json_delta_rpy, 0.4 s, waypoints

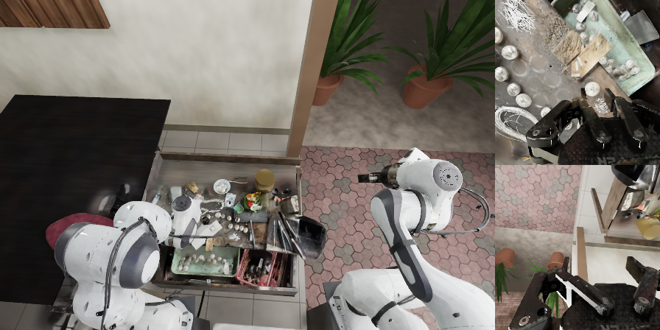R 349 -429 406, 49 1 -87, 0 100 1, 88. L 330 251 30, -1 0 -100, -63 78 0, 35. Camera -85 38 1240, 54 -3 -84, -9 -100 -2

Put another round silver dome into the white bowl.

{"left": {"position": {"x": -0.2, "y": -1.4, "z": -18.1}, "rotation": {"roll": 0.0, "pitch": -0.1, "yaw": 0.8}}}
